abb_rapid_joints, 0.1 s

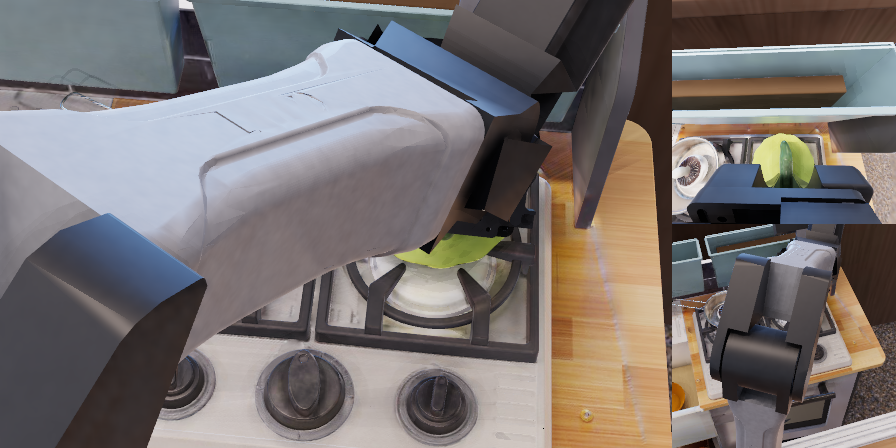R joints -31 104 68 -19 -20 -24, 382 -186 55, 64 1 -77, -2 -100 -2, 15. Camera 9 -157 610, 54 5 -84, 10 -100 0
MoveAbsJ [-31.5,103.7,68.4,-19.5,-19.8,-23.8], vmax, fine, tool0;
g_MoveTo 14.8;

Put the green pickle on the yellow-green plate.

MoveAbsJ [-31.0,104.7,67.2,-17.3,-19.6,-23.8], vmax, fine, tool0;
g_MoveTo 0.0;
